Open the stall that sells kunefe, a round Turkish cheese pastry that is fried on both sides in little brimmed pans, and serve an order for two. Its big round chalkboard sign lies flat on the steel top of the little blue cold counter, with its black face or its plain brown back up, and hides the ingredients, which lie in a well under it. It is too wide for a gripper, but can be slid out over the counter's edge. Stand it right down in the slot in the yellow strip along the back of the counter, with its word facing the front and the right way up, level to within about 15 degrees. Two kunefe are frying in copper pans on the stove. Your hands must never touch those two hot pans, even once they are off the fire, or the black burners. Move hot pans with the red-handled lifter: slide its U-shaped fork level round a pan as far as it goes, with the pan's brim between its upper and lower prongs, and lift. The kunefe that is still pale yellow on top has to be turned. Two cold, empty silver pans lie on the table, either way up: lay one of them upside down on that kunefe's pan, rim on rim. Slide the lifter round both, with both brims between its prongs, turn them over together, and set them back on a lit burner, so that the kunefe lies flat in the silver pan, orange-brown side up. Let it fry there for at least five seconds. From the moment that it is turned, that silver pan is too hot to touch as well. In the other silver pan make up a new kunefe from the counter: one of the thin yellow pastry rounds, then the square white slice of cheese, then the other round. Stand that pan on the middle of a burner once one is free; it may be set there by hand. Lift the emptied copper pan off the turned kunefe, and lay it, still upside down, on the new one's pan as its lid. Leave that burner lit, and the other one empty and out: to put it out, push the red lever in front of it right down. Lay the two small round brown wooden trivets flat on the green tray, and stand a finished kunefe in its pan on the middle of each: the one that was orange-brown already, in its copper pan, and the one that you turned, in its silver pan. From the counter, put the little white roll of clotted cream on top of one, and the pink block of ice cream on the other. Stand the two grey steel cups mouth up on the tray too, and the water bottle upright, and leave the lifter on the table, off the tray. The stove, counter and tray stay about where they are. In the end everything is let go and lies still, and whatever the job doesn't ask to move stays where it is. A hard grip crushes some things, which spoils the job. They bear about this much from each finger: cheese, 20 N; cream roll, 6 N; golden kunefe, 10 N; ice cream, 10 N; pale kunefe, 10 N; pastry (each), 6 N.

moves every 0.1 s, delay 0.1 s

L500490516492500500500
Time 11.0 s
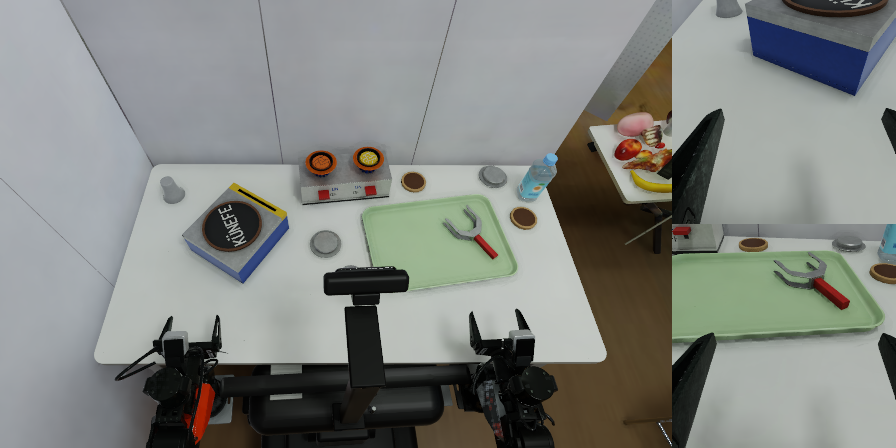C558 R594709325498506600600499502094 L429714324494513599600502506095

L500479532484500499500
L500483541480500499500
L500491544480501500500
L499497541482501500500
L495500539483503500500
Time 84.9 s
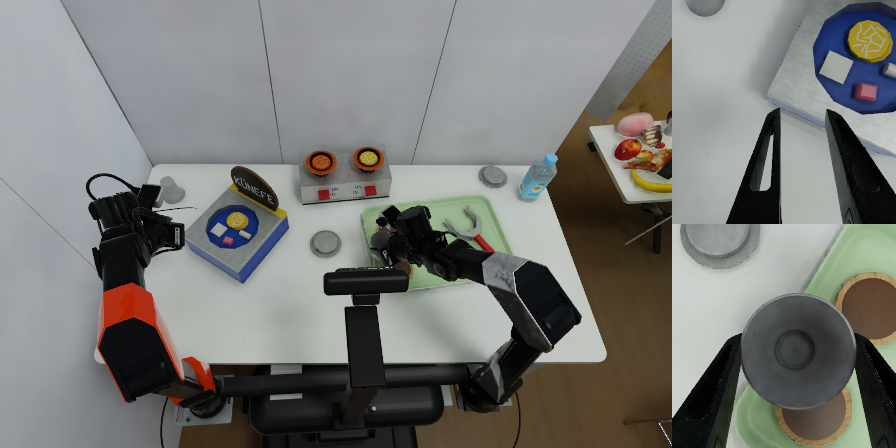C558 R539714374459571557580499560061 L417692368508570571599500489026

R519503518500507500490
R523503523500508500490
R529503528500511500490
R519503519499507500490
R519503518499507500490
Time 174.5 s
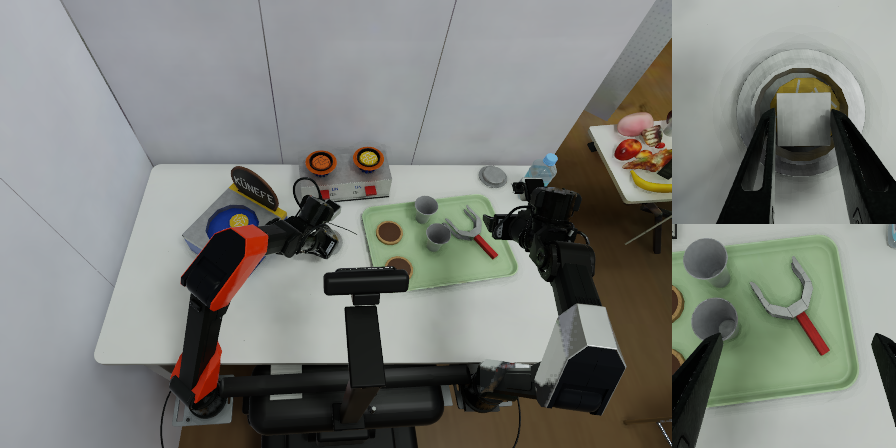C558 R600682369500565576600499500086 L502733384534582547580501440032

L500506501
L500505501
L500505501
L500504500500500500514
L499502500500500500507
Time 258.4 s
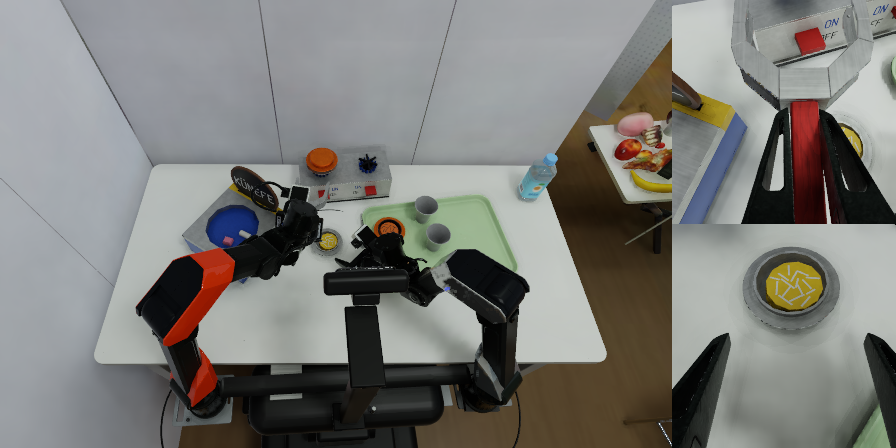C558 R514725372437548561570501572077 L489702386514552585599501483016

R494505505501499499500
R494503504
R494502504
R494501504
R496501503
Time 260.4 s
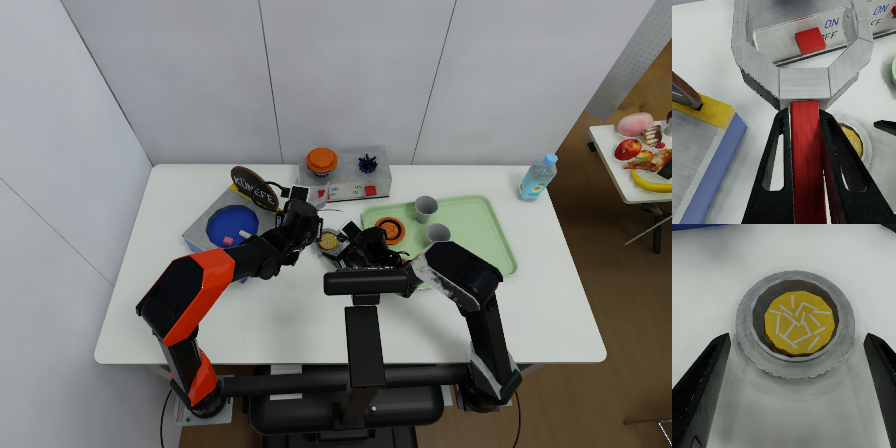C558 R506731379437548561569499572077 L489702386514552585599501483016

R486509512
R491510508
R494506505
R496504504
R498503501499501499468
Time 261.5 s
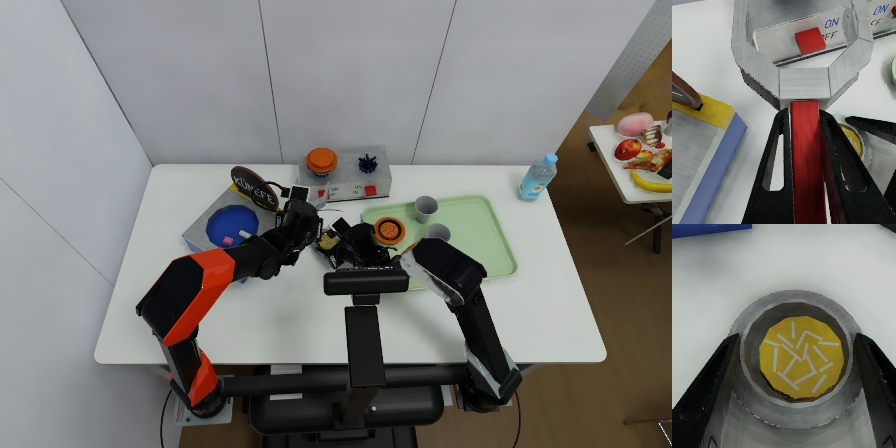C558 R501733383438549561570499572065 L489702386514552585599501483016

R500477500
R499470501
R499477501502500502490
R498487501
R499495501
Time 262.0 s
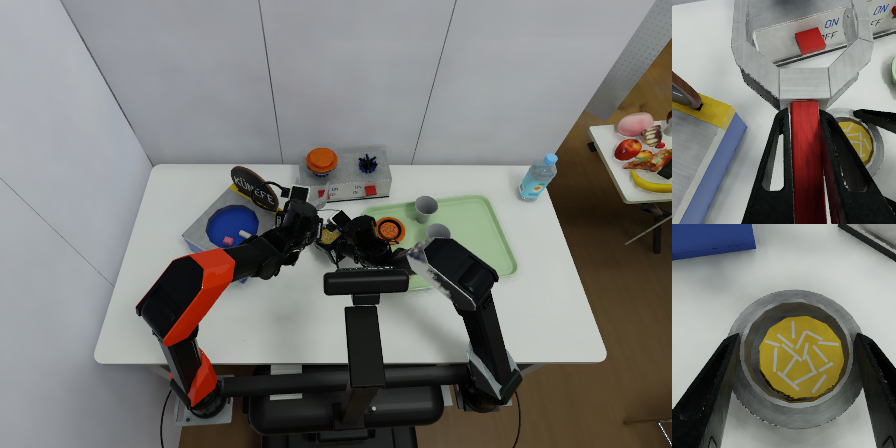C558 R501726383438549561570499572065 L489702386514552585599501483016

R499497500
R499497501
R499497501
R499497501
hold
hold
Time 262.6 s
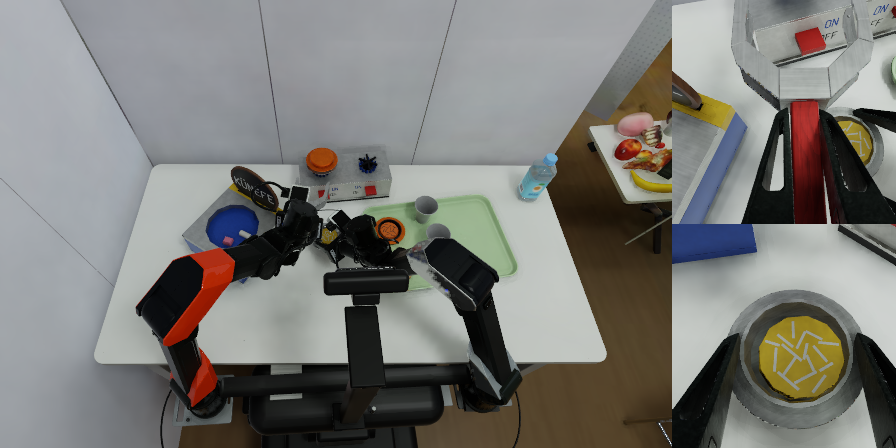C558 R501726383438549561569499572065 L489702386514552585599501483016

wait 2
R511492509500503500490
R521485517500506501490
R528480524501508501490
R521485518501506501490
R519486517501505500490
R523486519500506500490
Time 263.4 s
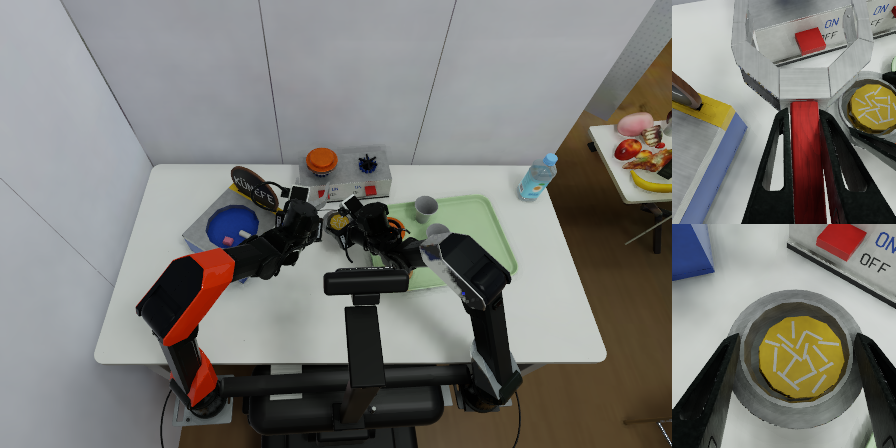C558 R510720391443548566575499566065 L489702386514552585599501483016

R528481523500507500490
R521485518501505500490
R519485517501505500490
R522486519500506500490
R528482523500508500490
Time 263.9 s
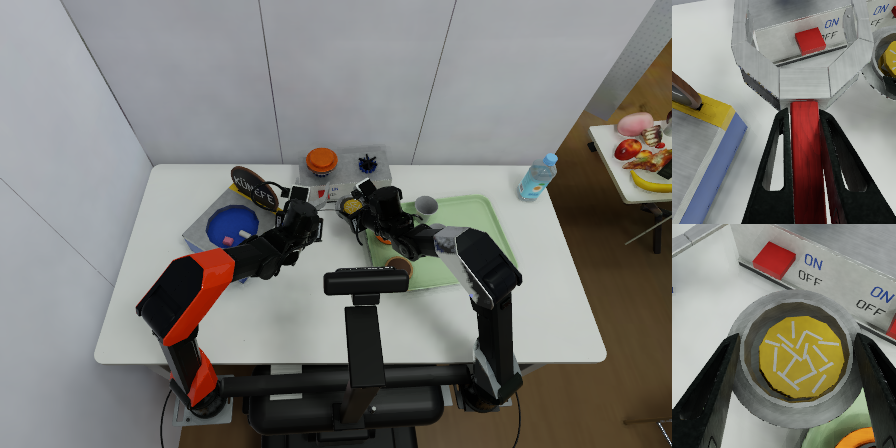C558 R520713400450548572582499558065 L489702386514552585599501483016

R522485518501506501490
R520485516501505501490
R523485519500506500490
R526482522500507500490
R521485518500506500490
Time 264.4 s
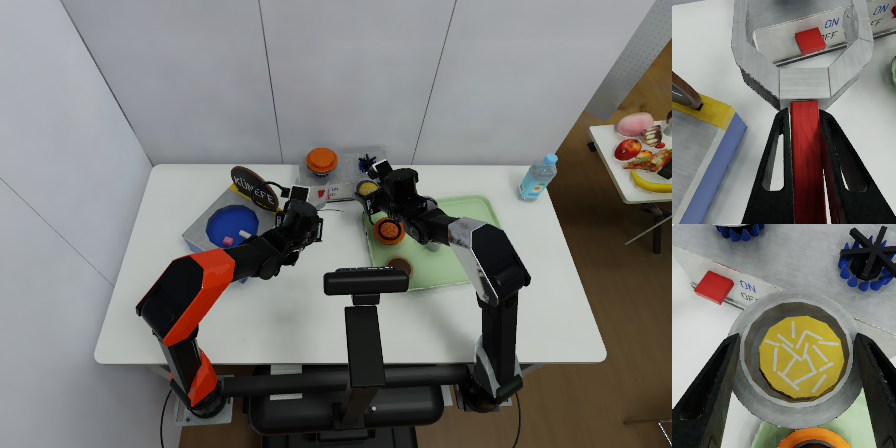C558 R530705410457547577587499549065 L489702386514552585599501483016

R516491515500505500490
R513494515500504500490
R513496515500504500490
R511499512499503500490
R508500509
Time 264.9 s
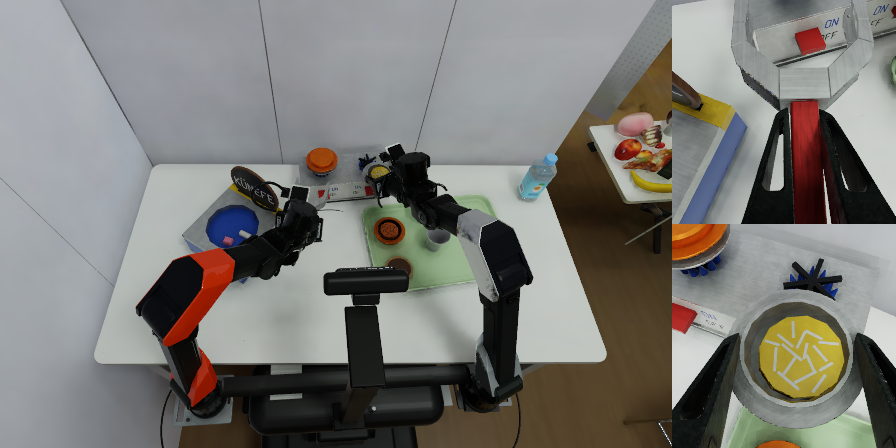C558 R536700416462546580590499544065 L489702386514552585599501483016

R505502509499502500490
R503505508
R501506508
R501506507
R501506507
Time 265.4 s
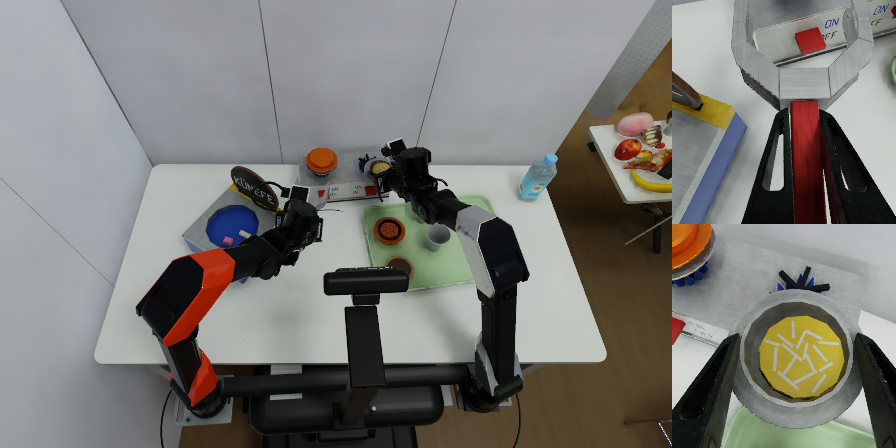C558 R536700420462546580590500543065 L489702386514552585599501483016

R500507506
R501505504
R501504502
R502503501
R502503501
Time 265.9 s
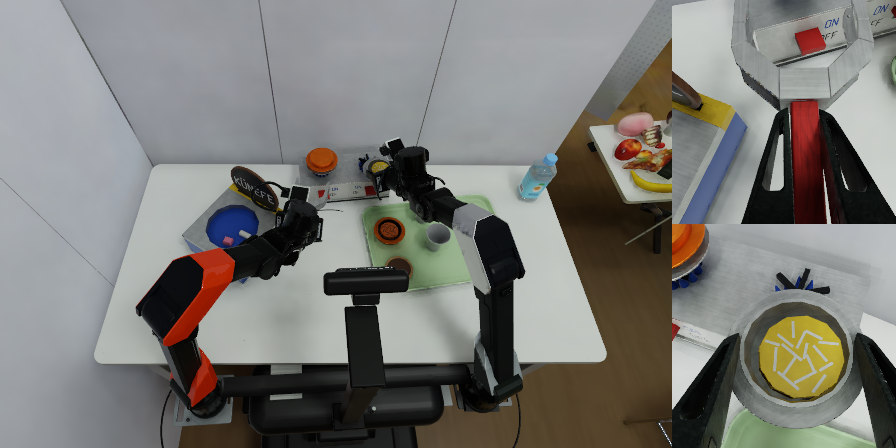C558 R536702421463547580590500543065 L489702386514552585599501483016

R502503501
R502503501
R502502500
R501502500
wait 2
R495501511
R491502523
R492501519
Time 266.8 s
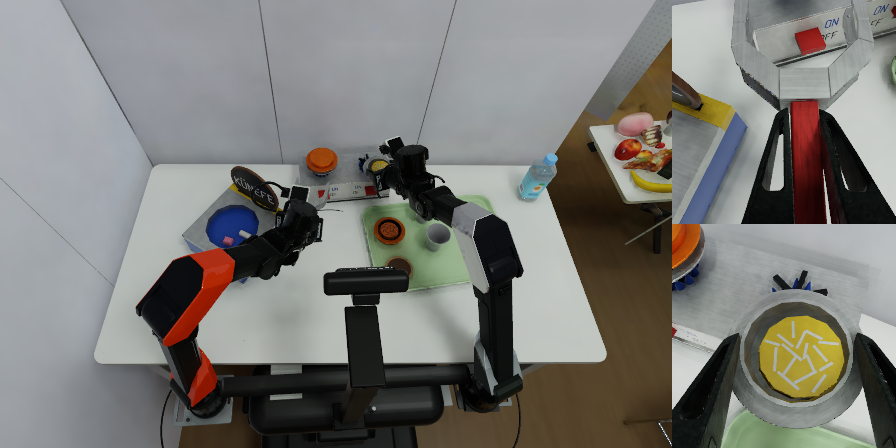C558 R535701425463547580591500542065 L489702386514552585599501483016

R493504517
R493502517
R492499519
R493503516
R495504513
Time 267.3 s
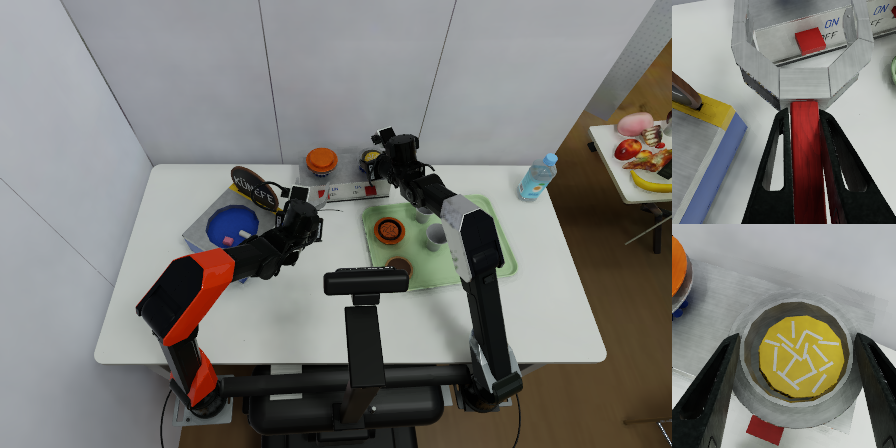C558 R531703432463548580591500542065 L489702386514552585599501483016

R496504510
R497502507
R498503505
R499505503
R499505502
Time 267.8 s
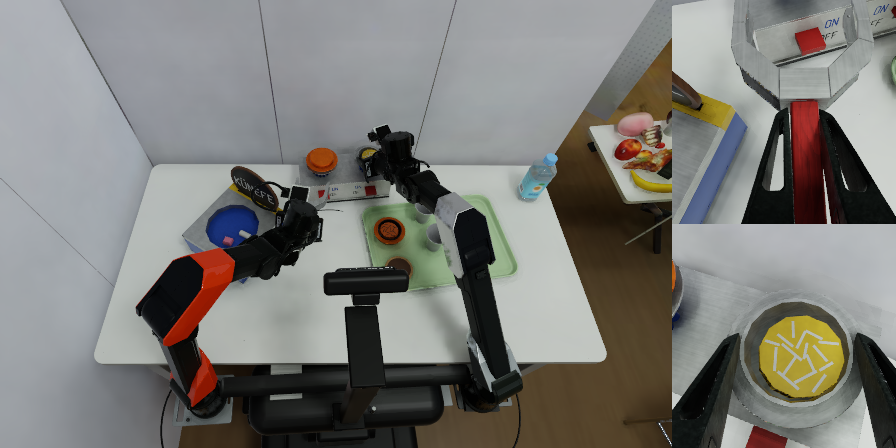C558 R530706436463547580591500542065 L489702386514552585599501483016

R500504501
R500504501
R500502501501500499515
R500501500501500499515
R499500500500500500513
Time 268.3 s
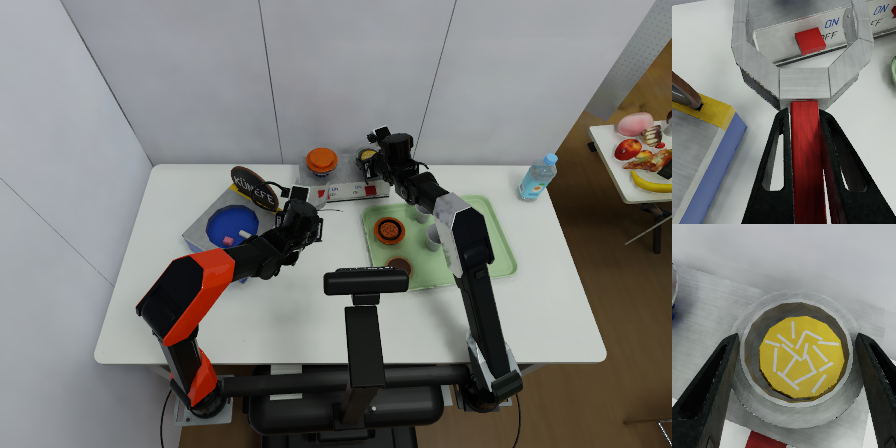C558 R530707436463547580591499542077 L489702386514552585599501483016

hold
hold
hold
hold
hold
hold
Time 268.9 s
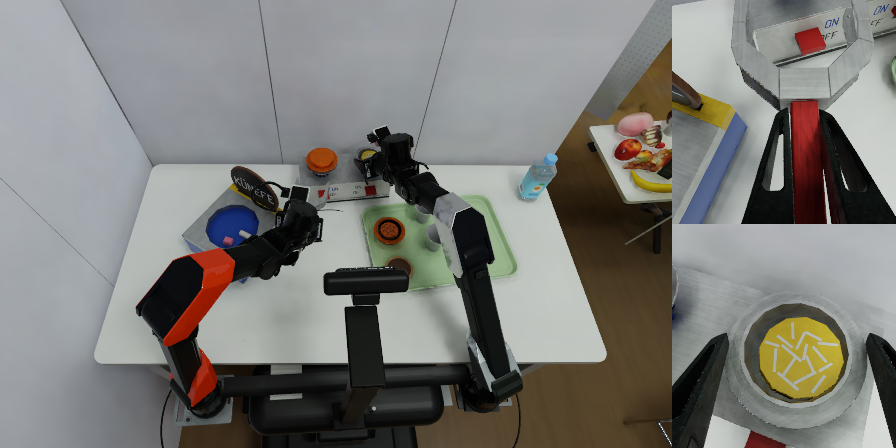C558 R530707436463547580591499542079 L489702386514552585599501483016

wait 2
R505491489 L502502509
R510483477 L504503518
R509482480 L503503516
R506481480501502505500 L503504515
R505486476500503508500 L504503516
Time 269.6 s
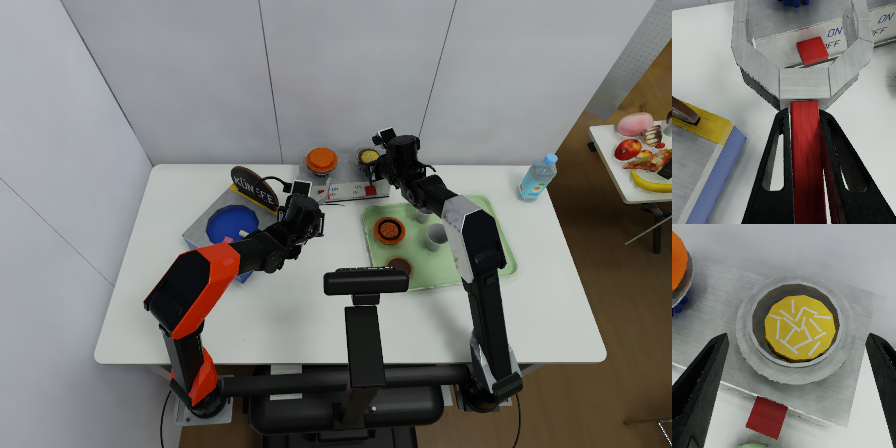C558 R533701429463546581591502541079 L490704390514552584599501483016

R500495477498504512500 L503501516
R493495483498505517500 L503503513
R489499488498506518500 L503502510
R490503489497506518500 L502501509
R489504489497505518510 L501500507
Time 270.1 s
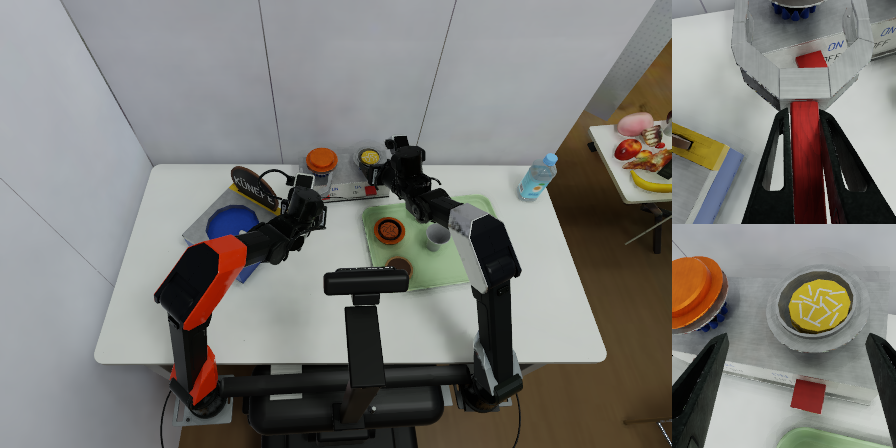C558 R532700422460540583591530530079 L491704396514552585599501484016

R490502489497505518510 L501500506
R489500488497506518506 L501500505
R489501488497506518500 L501500504
R489501488498506518500 L500499503
R490502489498506518500 L500499502
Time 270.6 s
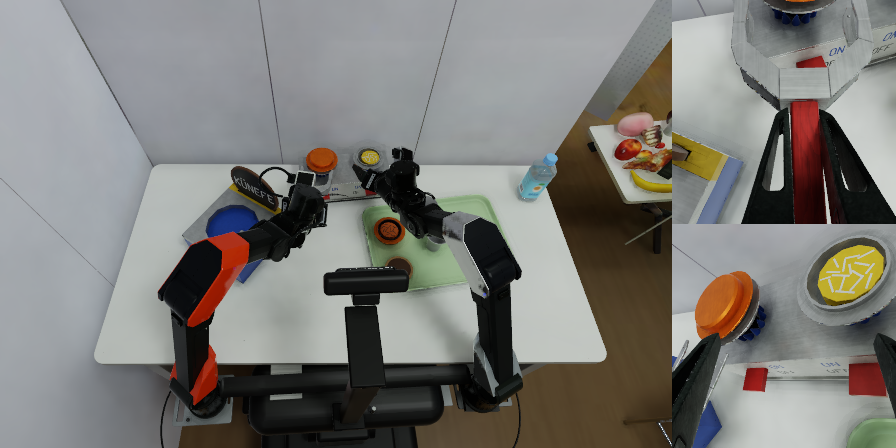C558 R527700417458531585578560516088 L491705397513552585599501484016

R489502489497506518500
R489502489497506518500
R489501489498505518500
R489502489498505518500
R490503489497506518500
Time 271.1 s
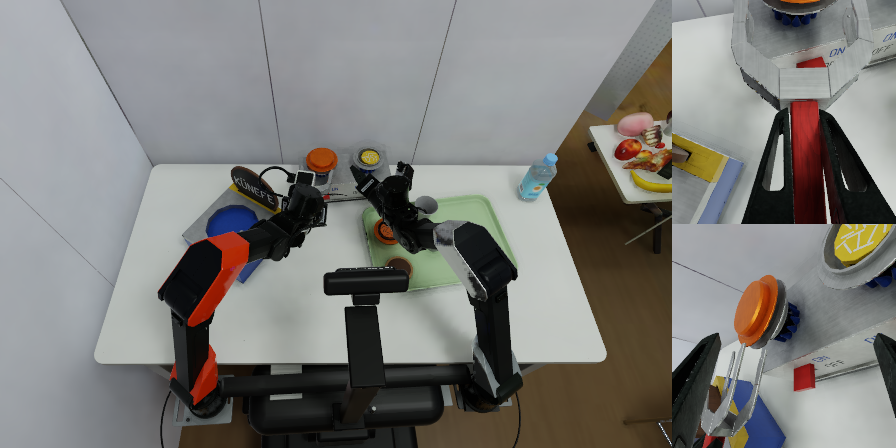C558 R523700413460522589555583504088 L491705397514552585599501484016

R489503489497506518500
R493504493498503510500
R493505494498502509500
R494503494498503511500
R493503493498503511500
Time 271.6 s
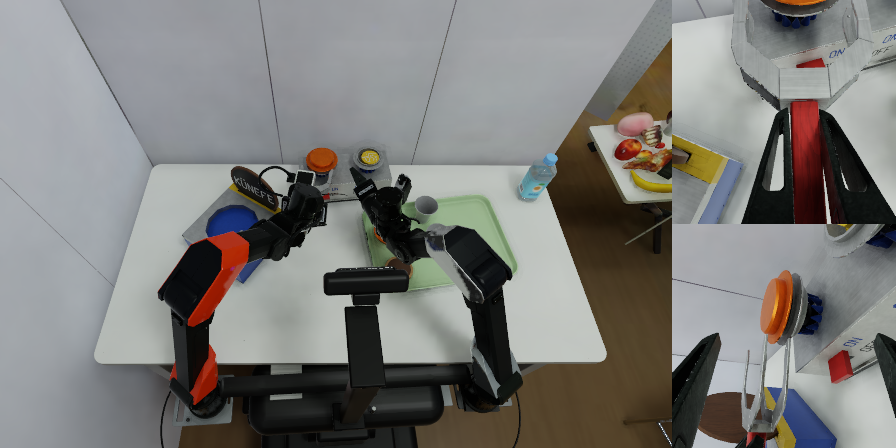C558 R520700409463516592533594497088 L491705398514551585599501484016

R492504493498503510500
R493503494498504511500
R493503493498503511500
R494503494499502507500
R497503497
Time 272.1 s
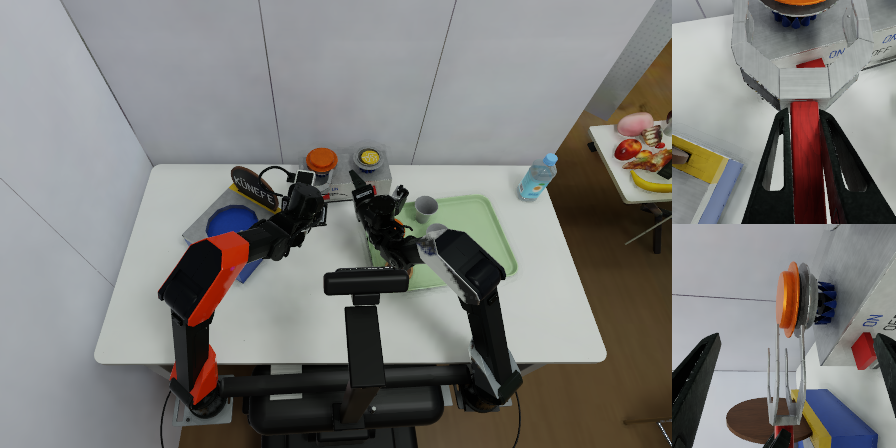C558 R518701407466513593516598492088 L491705398514551585599501484016

R498502498
R499502499
R499502499
R499502499
R499502499
hold
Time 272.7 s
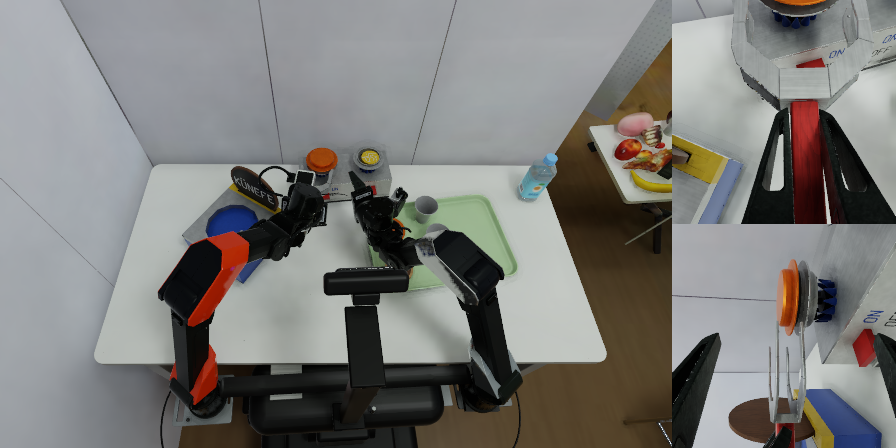C558 R518701406467513593515598492088 L491705398514551585599501484016

hold
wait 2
L501500502
L502501504
L502502506
L501503506
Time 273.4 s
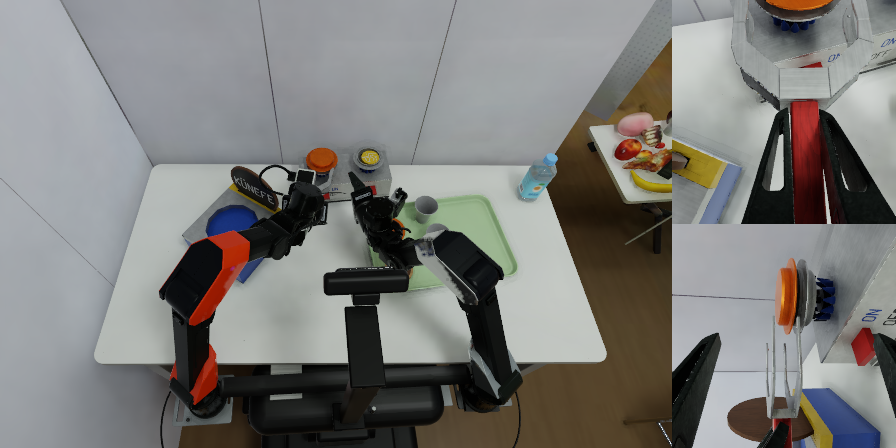C558 R517702406466513593515598492088 L492704399514551585599500483016

L501503506
L501503505
L501503505
L501503504
L501503503500500500490
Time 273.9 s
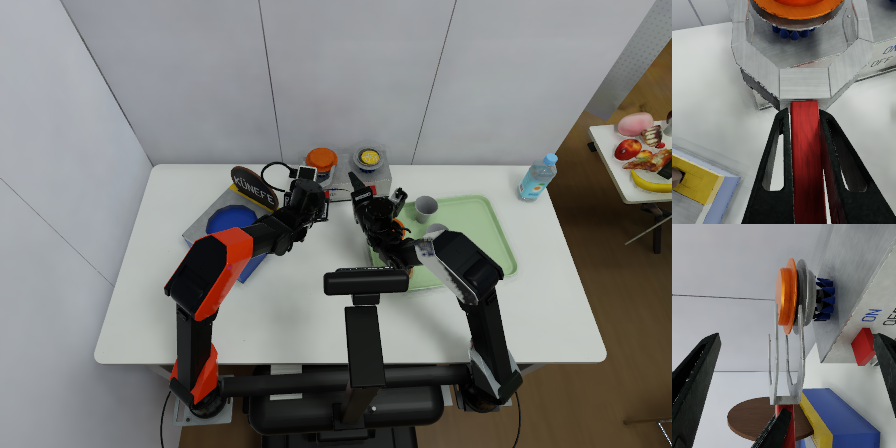C558 R517702406466513593515598492088 L492705402514551585599500484016

L501502502
hold
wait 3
L500501502
L500501503
L500501503
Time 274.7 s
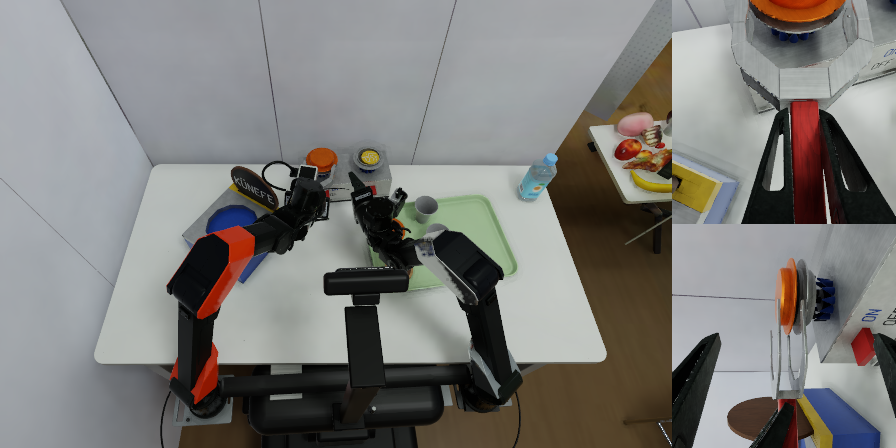C558 R517702406466513593515598492088 L492706403514551585599500483016

hold
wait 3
L500501501
L501501503
L501501503
hold
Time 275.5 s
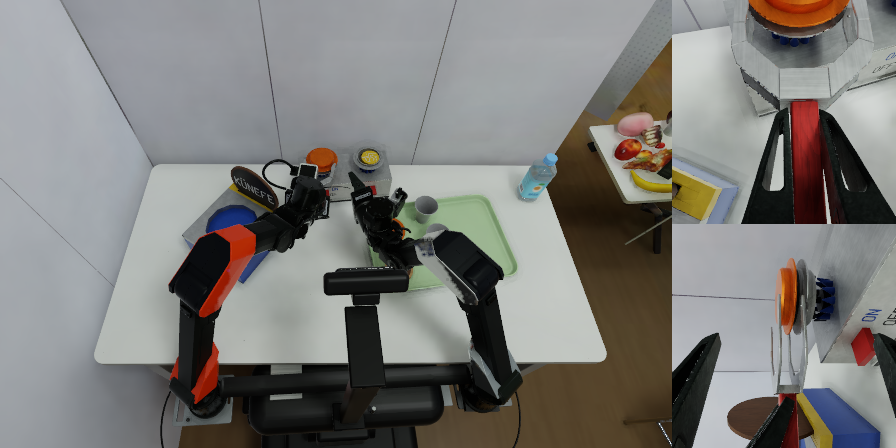C558 R517702406466513593515598492088 L493706404514551585599500484016

hold
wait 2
L500500502
L500500503
L500500503
hold
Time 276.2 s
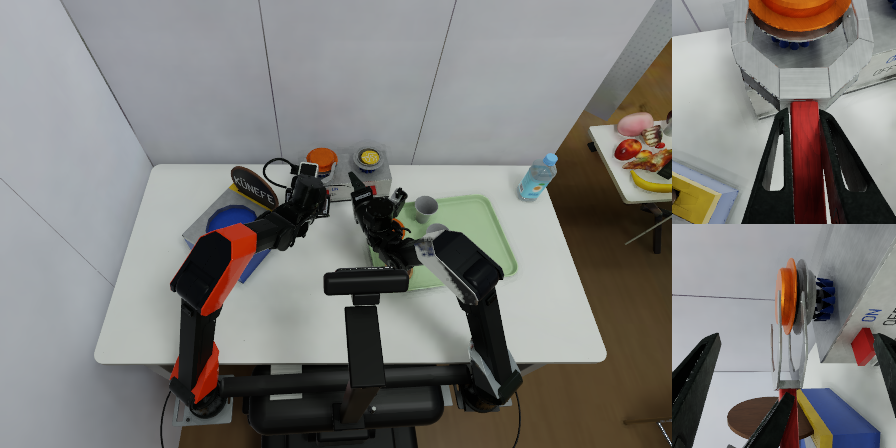C558 R517702406466513593515598492088 L493706405514551585599500484016

hold
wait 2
L500500502
L501500504
L501500505
L501500505
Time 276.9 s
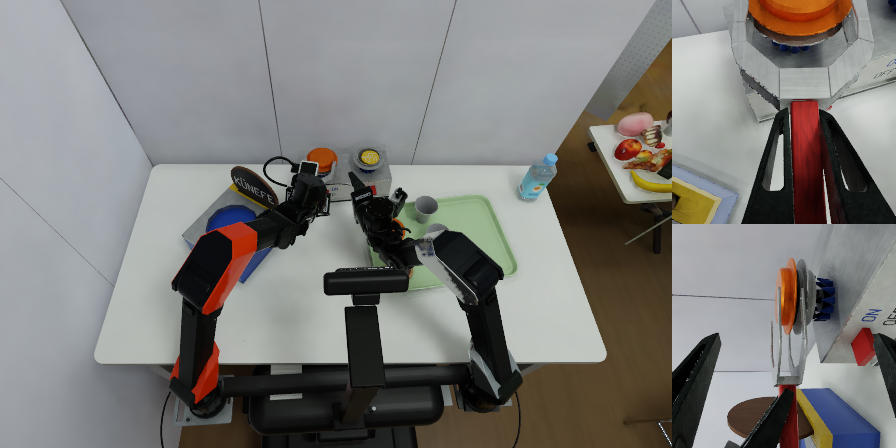C558 R517702406466513593515598492088 L493706406514551585599500483016

L501501505
L501501506
L501500507
L501500508
L502500508
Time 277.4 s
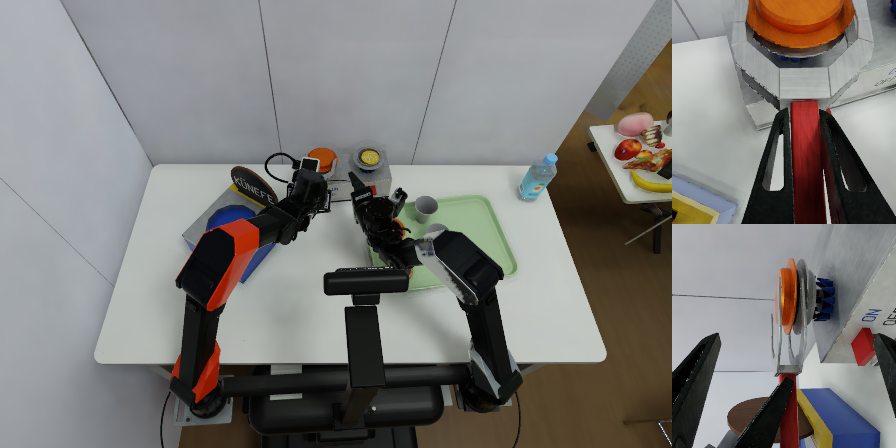C558 R517702406466513593515598492088 L493706409514551585599500483016

L502500509
L502500509
L501501509
L502501509
L502501509
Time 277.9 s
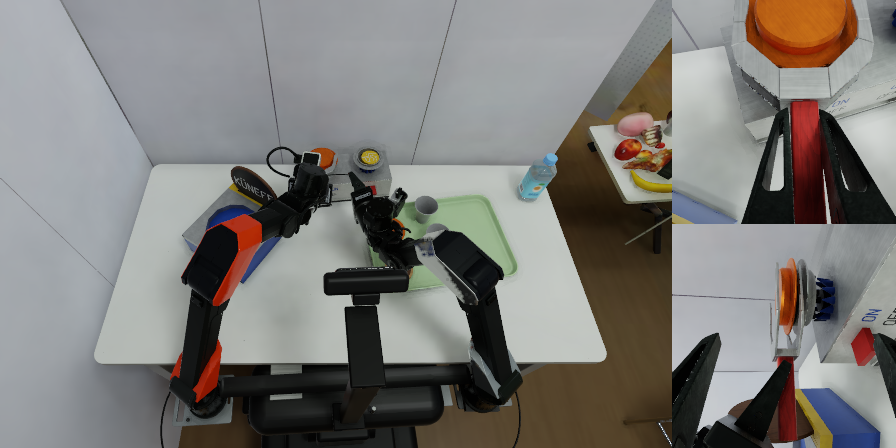C558 R517702406466513593515598492088 L494706413514551585599500483016

L502501509
L501501509
L501501509
L502500509
L501497505
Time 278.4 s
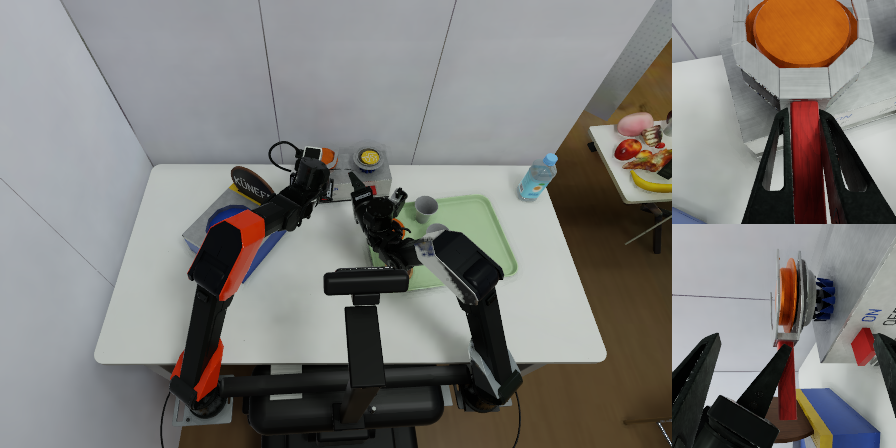C558 R517702406466513593515598492088 L495706417514551585599500484016

L501494502
L500491500
L500488500
L500486500
L501481501
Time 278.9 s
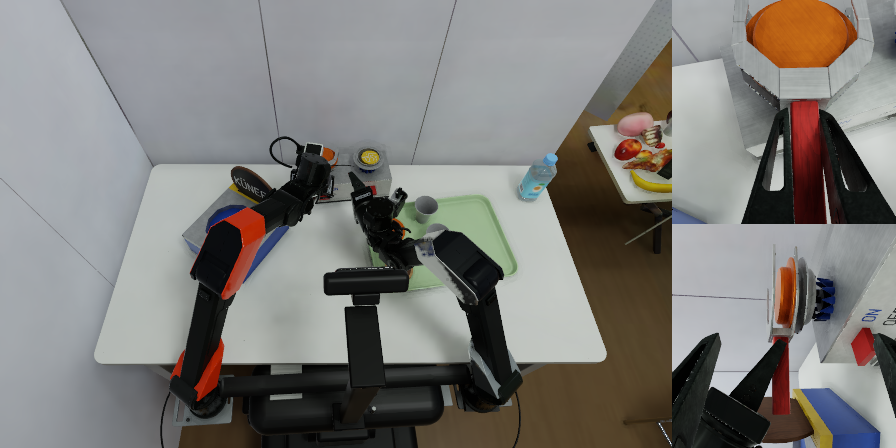C558 R517702406466513593515598492088 L495704417514553584599501483016

L501485501
L501491501
L500496500
L500496500
L500496500
L500496500
L500496500
L500496500
L500497500
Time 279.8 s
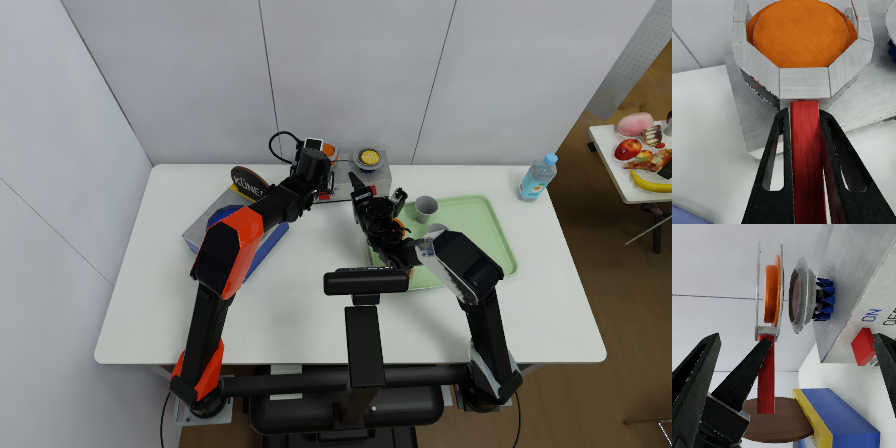C558 R517702406466513593515598492088 L495700418514552584599501483016

L500498500
hold
hold
hold
R507486499500504500500 L503499489500505499490
R514473499500508500500 L505498478500510499490
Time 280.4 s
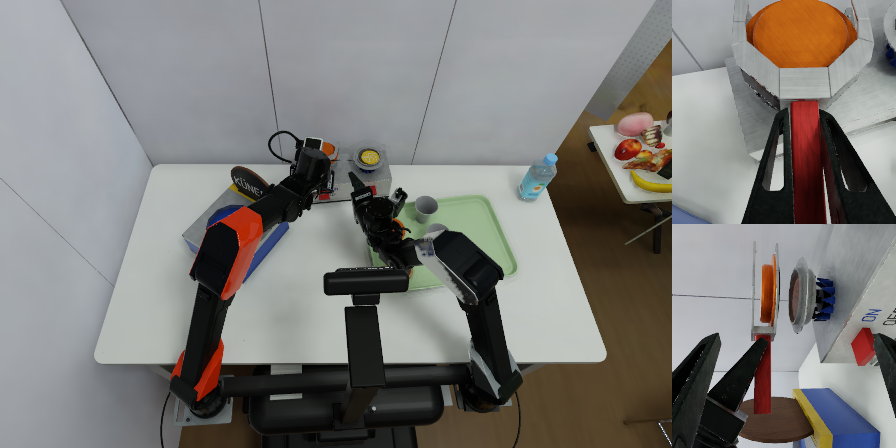C558 R518702406469515594517598490088 L496700417516551584598500481016

R515463498501508501500 L505496474501511500490
R519462497502511502500 L519493483502515500490
R525470496501514502500 L534492492502519499490
R517482497501509501500 L526497498501512499490
R515496498501508501500 L524502507500509500490
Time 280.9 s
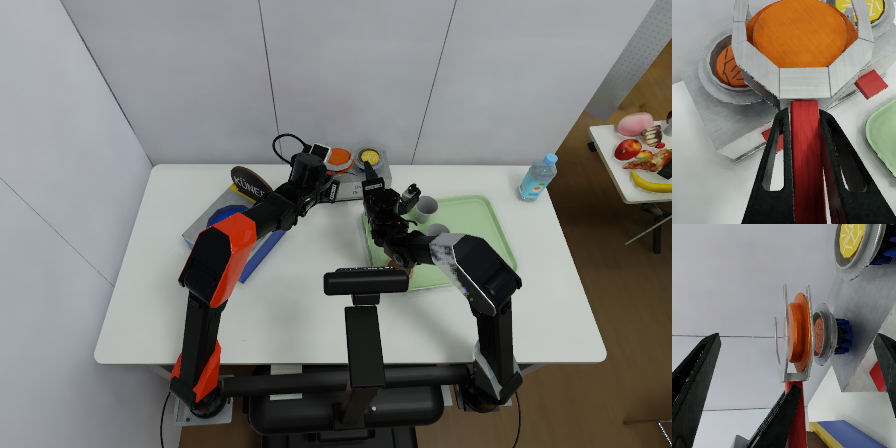C558 R528689405486513598513598488088 L504697410537549579591499458016

R518508498500510500500 L530504513500510501490
R519515498499511500500 L535502517500511500490
R516521498499509500500 L529509517499508500490
R513524498500507499500 L522512515499505500490
R511525499499506499500 L516512513499503501490
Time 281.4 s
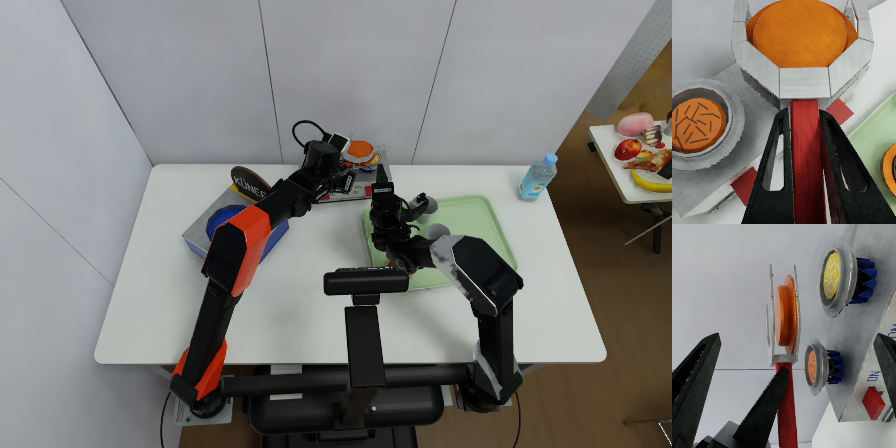C558 R535695405502512599510599488088 L516696418547547574585499447016

R509521500499505499500 L513510510
R507515500500504500500 L511508508499502501490
R505510500 L508507505
R503506500 L507509504
R502502500 L506510503
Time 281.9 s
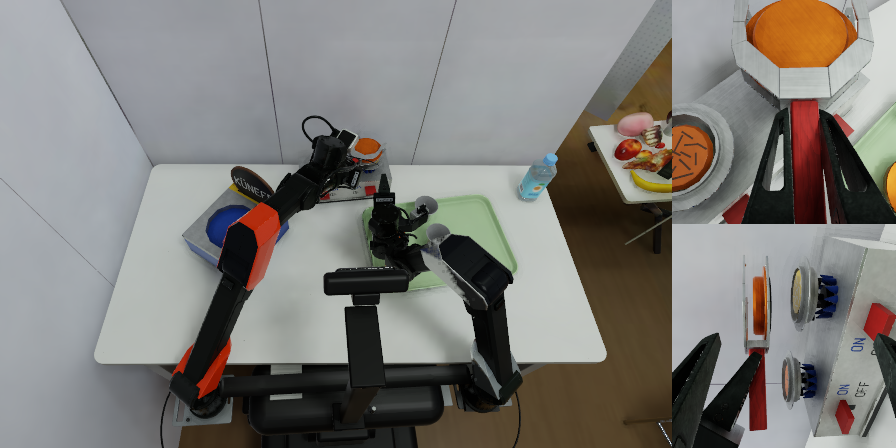C558 R538702404507513599510599487088 L520698422548548573584500445016

L506511503
L506510503
L505508502
L504508501
L504508502
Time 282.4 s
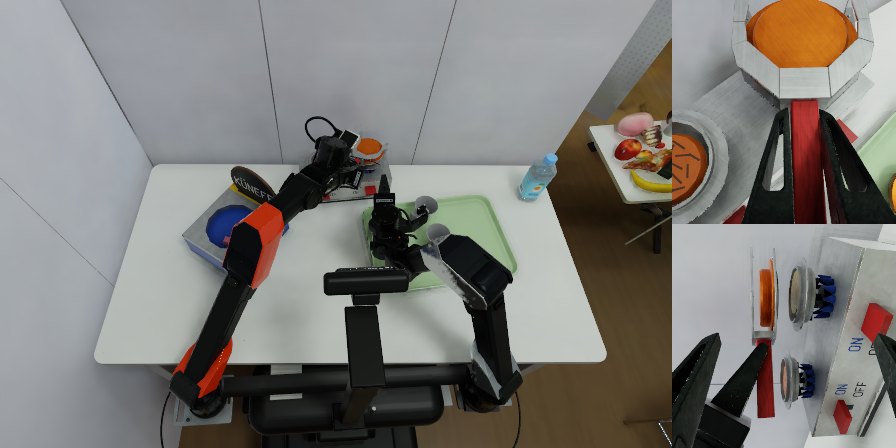C558 R538702404507513599510599487088 L521700423548548573584500445016

L504507501
L503506500
L502505499
L502503498
L502503499
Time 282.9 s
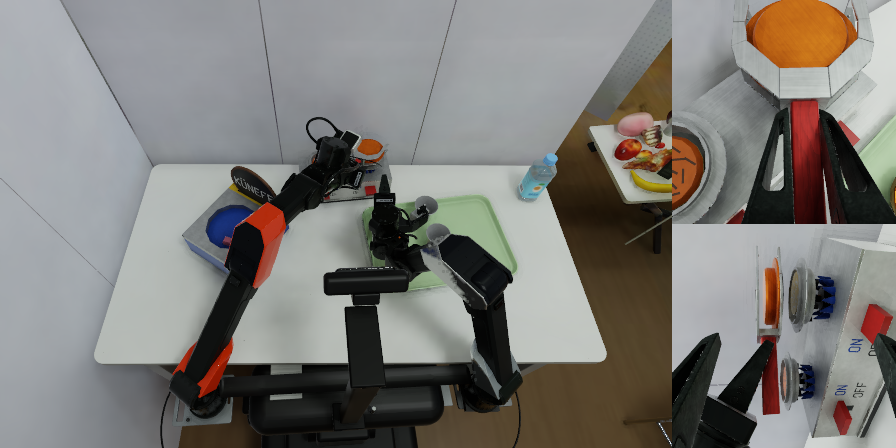C558 R538702404507513599510599486088 L521701424548548573584500445016

L502503499
L502502499
L501501499
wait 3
L500503500
L500506500
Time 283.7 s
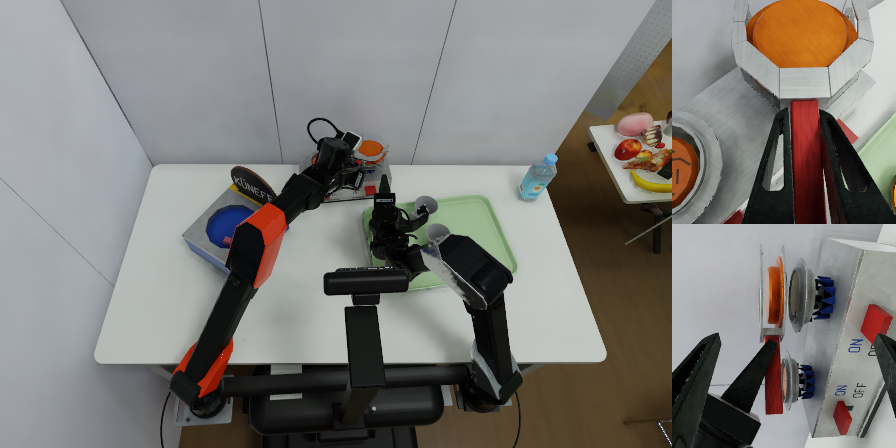C558 R538702404507513599510599486088 L522702424548549573583500445016

L501505499499500500490
L501504499
L501502500
L500503500499500500490
L500502500
